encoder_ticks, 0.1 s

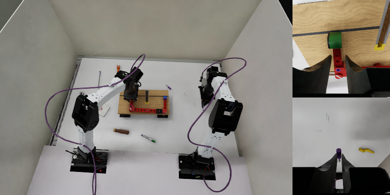R joints -8 114 92 -67 1 -10, 342 -360 86, 3 -1 -100, 3 -100 1, 9. L joints -33 113 96 -60 -6 -29, 339 88 103, 23 -4 -97, -6 -100 2, 29. Camera -108 -23 984, 47 2 -88, 5 -100 0
1960,3345,3096,1286,2057,1940,9,1669,3334,3145,1364,1976,1722,29

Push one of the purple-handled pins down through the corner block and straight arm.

2063,3171,2995,1327,2111,1963,0,1668,3337,3138,1374,1980,1721,29
